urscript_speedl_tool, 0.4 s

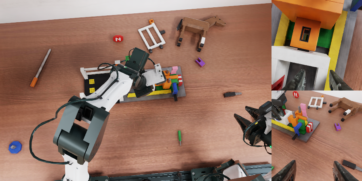R 352 693 169, -47 45 76, 85 -1 53, 43. L 63 849 318, 44 89 16, 32 2 -95, 26. Camera 910, 1 94 33, 100 -1 0

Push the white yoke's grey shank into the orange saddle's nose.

speedl(in_tool([0.000, 0.000, 0.000, 0.00, 0.00, 0.00]), a=5) # right
rq_move(143) # right
speedl(in_tool([0.000, -0.010, -0.048, 0.00, 0.00, 0.00]), a=5) # left
rq_move(186) # left
